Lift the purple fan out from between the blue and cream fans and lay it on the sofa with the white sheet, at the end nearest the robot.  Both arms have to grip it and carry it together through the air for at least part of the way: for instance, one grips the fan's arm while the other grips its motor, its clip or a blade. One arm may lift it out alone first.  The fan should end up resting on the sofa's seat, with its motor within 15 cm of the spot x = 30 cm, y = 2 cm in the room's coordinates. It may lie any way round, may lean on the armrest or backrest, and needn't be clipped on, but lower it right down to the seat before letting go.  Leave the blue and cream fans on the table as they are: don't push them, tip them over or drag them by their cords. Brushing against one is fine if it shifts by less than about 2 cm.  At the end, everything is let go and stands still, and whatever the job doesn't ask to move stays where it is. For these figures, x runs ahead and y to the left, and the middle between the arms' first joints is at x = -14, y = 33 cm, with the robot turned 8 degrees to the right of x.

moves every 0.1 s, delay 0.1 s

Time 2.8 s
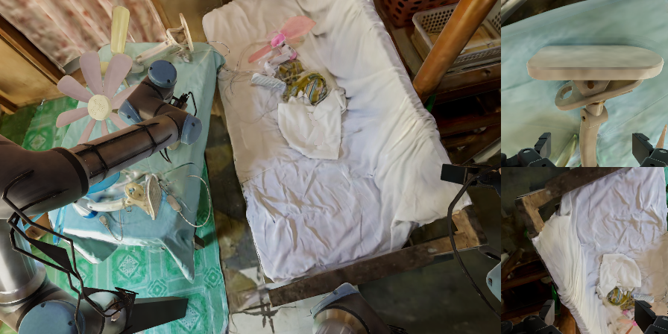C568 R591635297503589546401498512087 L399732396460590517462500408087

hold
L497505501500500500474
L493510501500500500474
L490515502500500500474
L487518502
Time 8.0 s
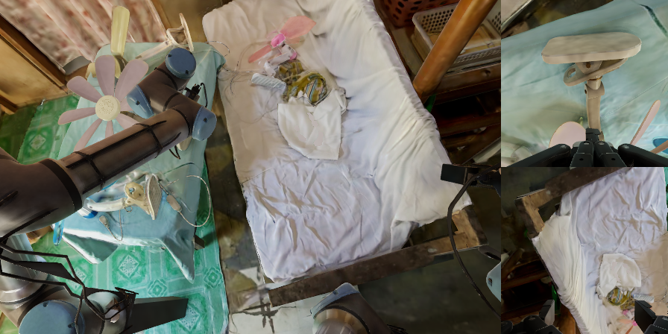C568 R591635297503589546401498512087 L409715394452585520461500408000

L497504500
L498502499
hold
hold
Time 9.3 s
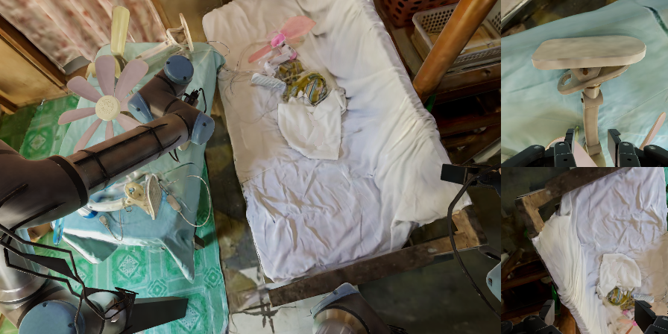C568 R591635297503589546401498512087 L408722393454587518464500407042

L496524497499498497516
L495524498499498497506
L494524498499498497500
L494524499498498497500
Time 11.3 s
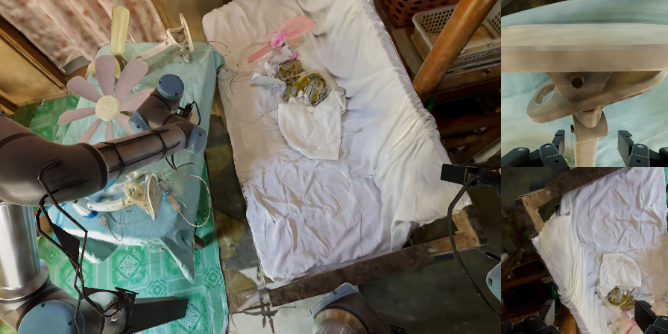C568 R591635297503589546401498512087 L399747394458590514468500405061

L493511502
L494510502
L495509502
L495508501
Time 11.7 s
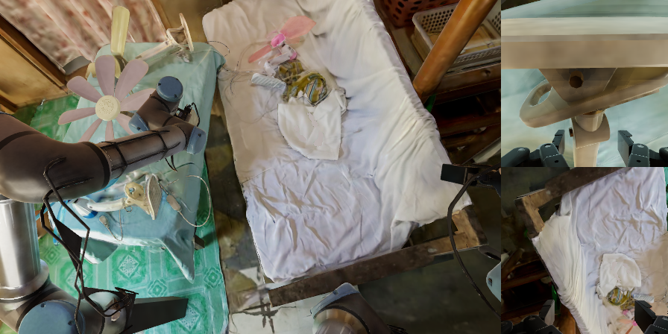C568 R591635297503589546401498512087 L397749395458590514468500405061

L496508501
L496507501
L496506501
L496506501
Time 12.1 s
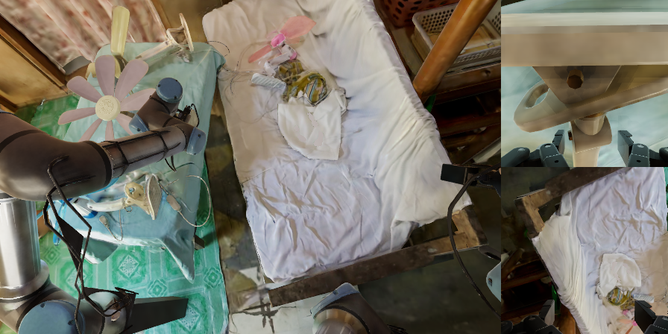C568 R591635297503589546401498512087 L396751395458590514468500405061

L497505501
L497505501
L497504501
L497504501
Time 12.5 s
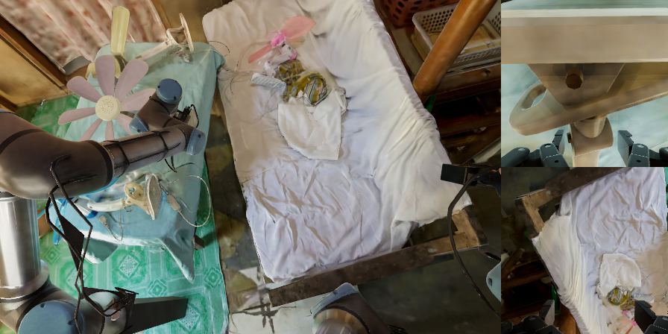C568 R591635297503589546401498512087 L396752395458590514468500405061

L497504501
L498503501
L498503501
L498503501
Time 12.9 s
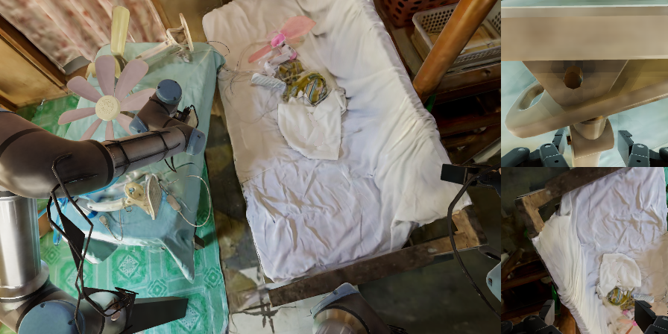C568 R591635297503589546401498512087 L395753395458590514468500405061

L498503501
L498504501
L498504501
L499503501
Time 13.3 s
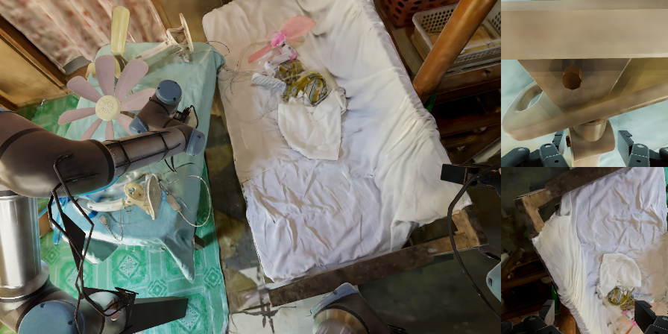C568 R591635297503589546401498512087 L395754395458590514468500405061

L499502500500500500460
L499501500500500500460
L499501500500500500460
hold
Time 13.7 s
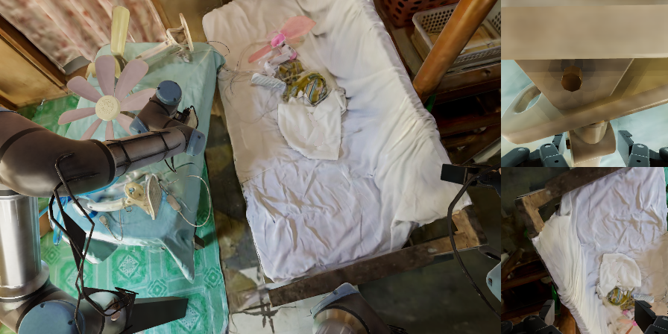C568 R591635297503589546401498512087 L395755395458590514468500405061

L499501500500500500460
L499501500499500500461
L499500500499500500466
L499500500499500500466
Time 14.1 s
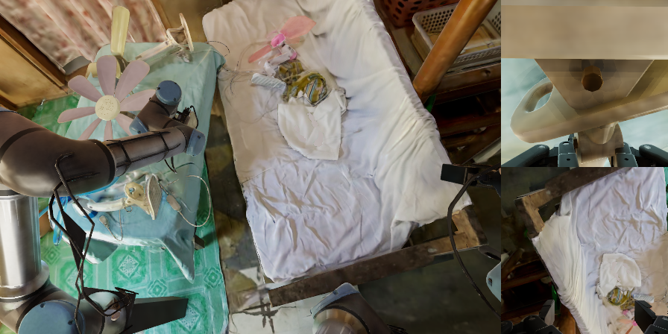C568 R591635297503589546401498512087 L395755396458590514468500405033

L500500500500500500466
hold
hold
hold
hold
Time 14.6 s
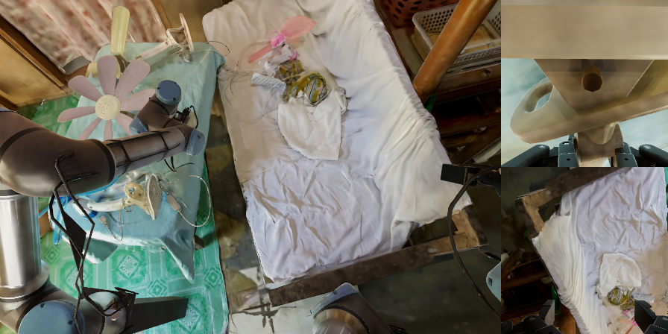C568 R591635297503589546401498512087 L395755396458590514468500405033

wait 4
L500497499
L500494499
L501486499500500502490
L502478499501500504490
L505466500502500505490
L508458500503500506490
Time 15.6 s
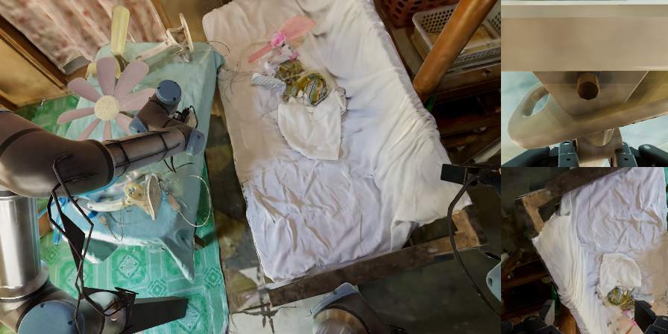C568 R591635297503589546401498512087 L394753395457589514468499405033

L514450499503500505490
L519444498502500505490
L528439496502500503490
L535435494
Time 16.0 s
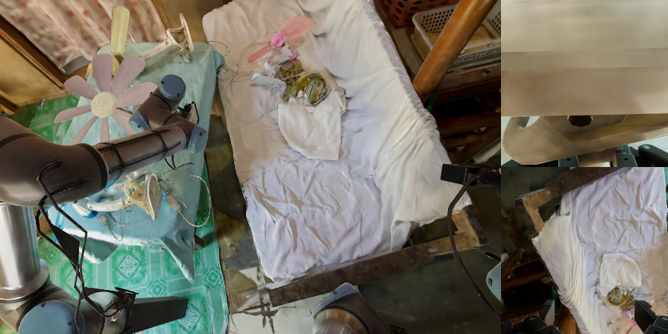C568 R591635297503589546401498512087 L397743394453587515468499405032

L541432492
L546430490
L548429489
L549429489
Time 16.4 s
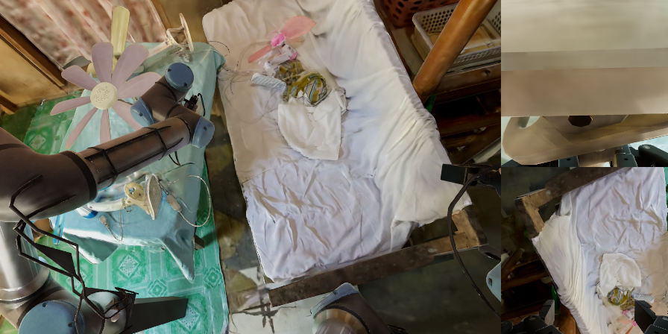C568 R591635297503589546401498512087 L404730393452586516468499405032

L546434490
L542439490
L534451492
L526461494
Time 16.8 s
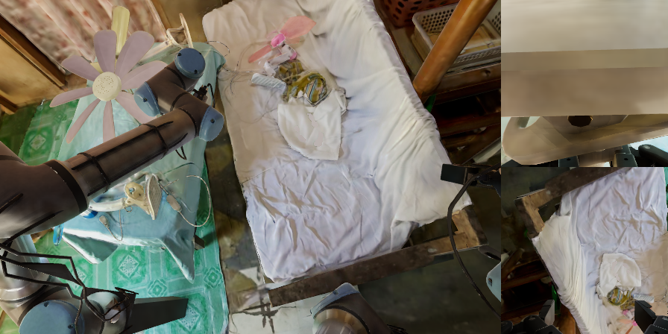C568 R591635297503589546401498512087 L417713390452586516468499405032

L517473496
L511482498
L506488500
L504492500
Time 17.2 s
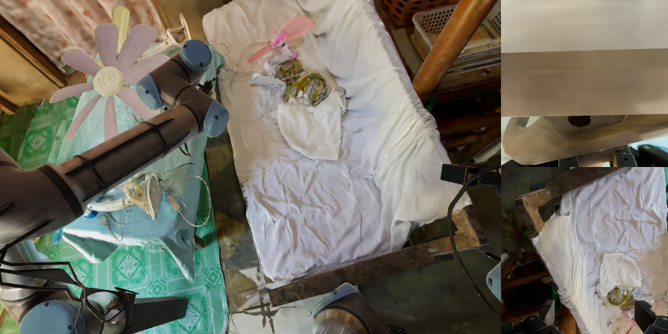C568 R591635297503589546401498512087 L421706388452586516468499405032

L503494501
L502495501
L502495501
L502496501
L507498499501502500490
L522505495500507500490
L544515488500515499490
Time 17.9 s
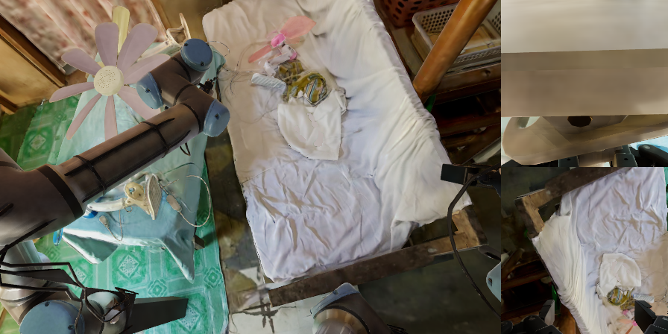C568 R591635297503589546401498512087 L422706388452586516468499405032

L568528477499525499490
L592539464499535498490
L611549449499543498490
L591539456499536498490
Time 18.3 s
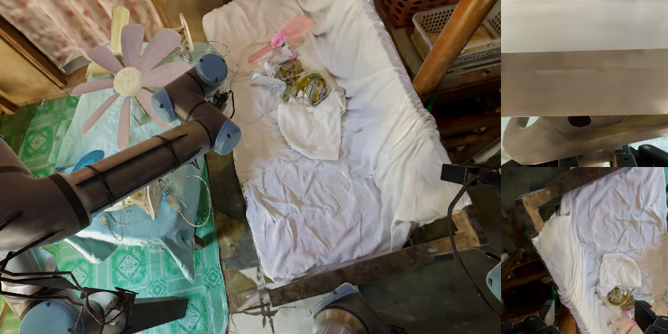C568 R591635297503589546401498512087 L436712384456587524451499413032

L598542444500540498490
L601544431500544499490
L580535442500536499490
L585537429501541500490
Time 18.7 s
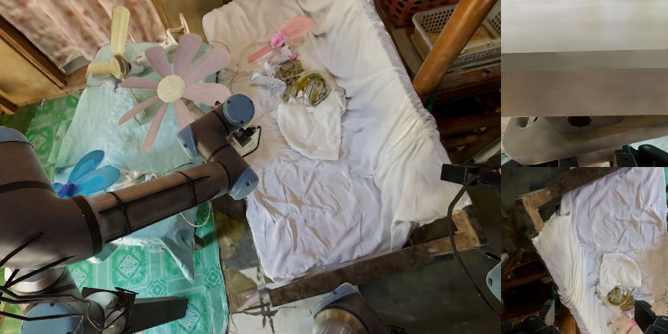C568 R591635297503589546401498512087 L460723371468588536425499434032

L584536419501544500490
L584536407502548500490
L565528424502538500490
L558525423502537500490
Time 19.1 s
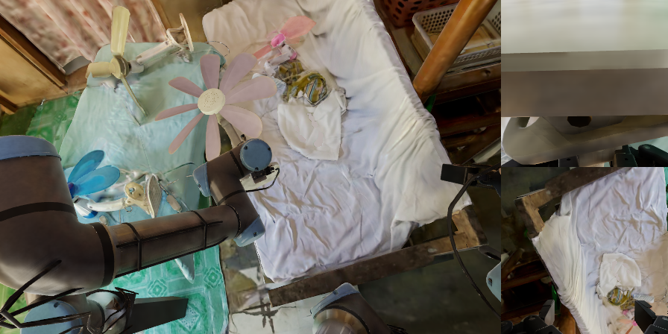C568 R591635297503589546401498512087 L481732352483588545407500464032

L548520428502534500490
L541517434503531500490
L532513446502525500490
L521508463502517500490
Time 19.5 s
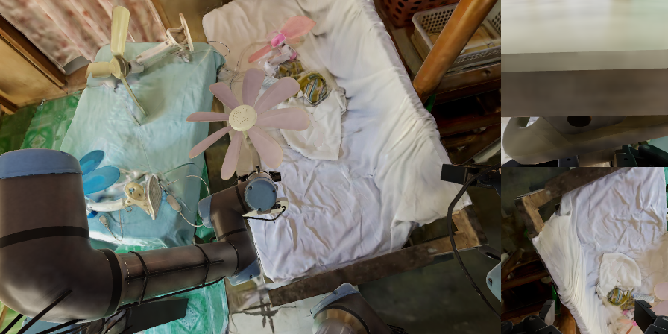C568 R591635297503589546401498512087 L493737335496587549400500493032

L513504478501510500490
L507501489501505500490
L504499495
L502499498
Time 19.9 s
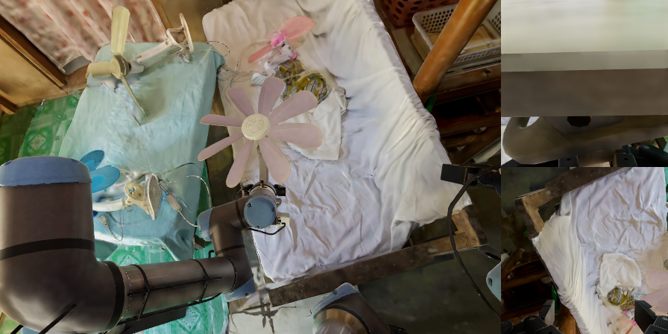C568 R591635297503589546401498512087 L496739328502586550400500504032

L502498499
L502498499
L502498500
L501498500
L501498500
L501498500
R498503504500499501500 L501498500
R493511515499496505500 L501498500
R483524532498491511500 L502498500
R469541551497486519500 L501498500
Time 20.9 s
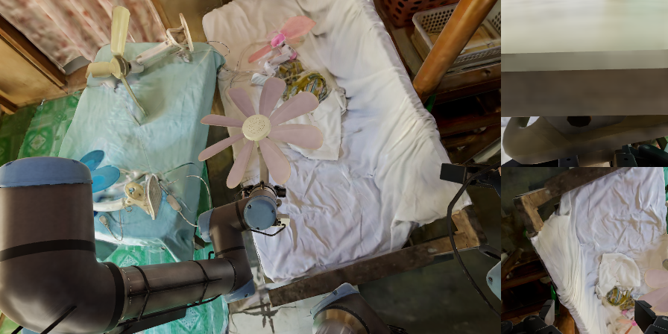C568 R591636297503589546401497512087 L497739328502586550400499504032

R451559568495482526500 L501498500
R430575579492478532500 L501498500
R440563563493482526500
R422575564490481529500
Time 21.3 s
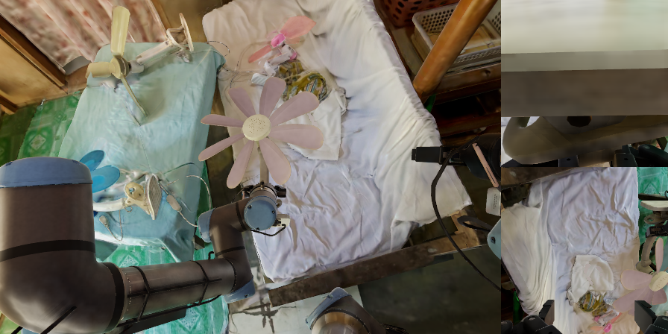C568 R581648312479589541403478498087 L497739327502586551400500504032

R405585560487480532500
R420570546489484526500
R403581543486483528500
R389589535483483529500
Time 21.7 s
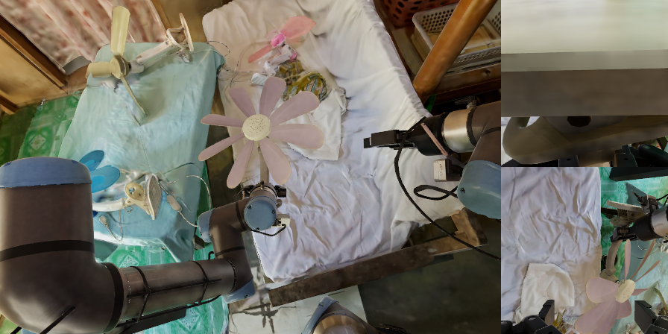C568 R562666327452583528412454486087 L497739327502586551400500504032

R409572525486487523500
R398579517484486524500
R396580507483487523500
R417564503486490518500
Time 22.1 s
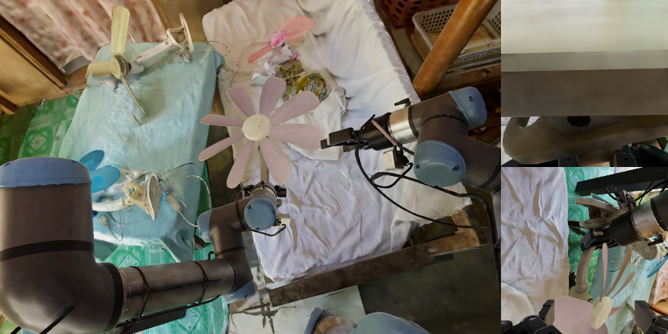C568 R538685334433573511426435483087 L497739327502586551400500504032

R417564496485491517500
R427557492486492514500
R440547491488494511500
R457533492492495507500
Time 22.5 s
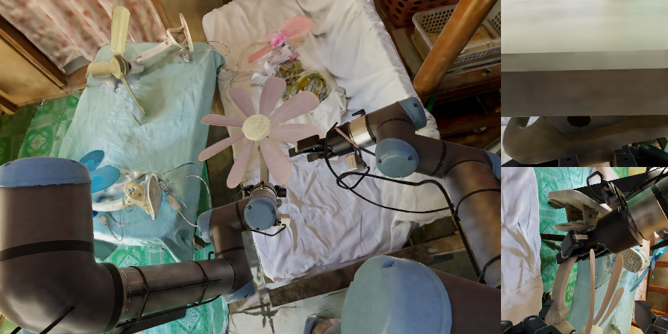C568 R520699334423564498437424485087 L497739327502586551400500504032

R474520495495497504500
R486511497497498502500
R493505498
R497503500
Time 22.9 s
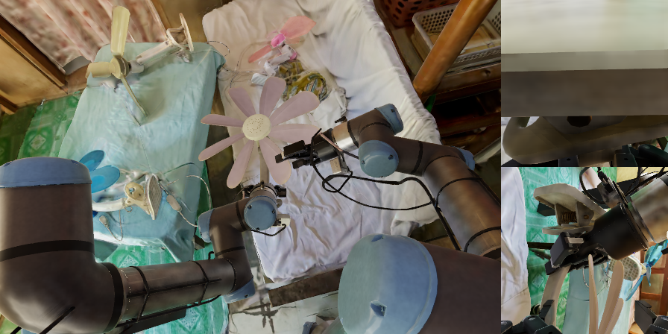C568 R510707333420559491442419488087 L497739327502586551400500504032

R498501500
hold
hold
hold
R499501500500500500460
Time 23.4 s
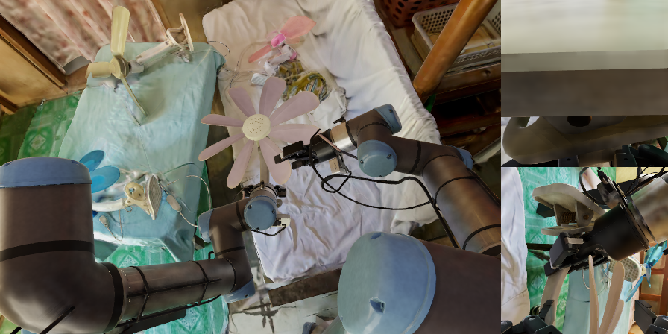C568 R510707332420559490442419488087 L497739327502586551400500504032

R498502501500500500460
R498502501500500500460
R498503501
R498503501500500500460
